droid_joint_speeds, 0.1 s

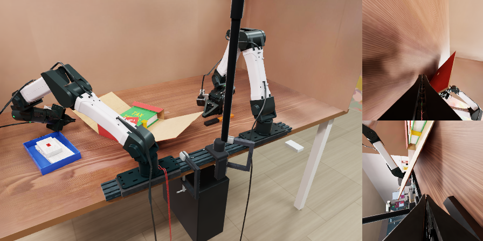R joints 2 115 49 -62 -64 -45, 194 -94 54, -28 90 -34, 17 -30 -94, 0. L joints 36 151 125 -73 56 12, 460 419 36, 43 -72 -54, 27 -47 84, 0. Camera -592 453 565, 76 -42 -49, -48 -88 0

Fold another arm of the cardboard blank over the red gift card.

[0.00, 0.01, 0.00, 0.00, 0.00, 0.00, 1.00, -0.11, -0.39, -0.47, 0.07, 0.01, -0.14, 1.00]
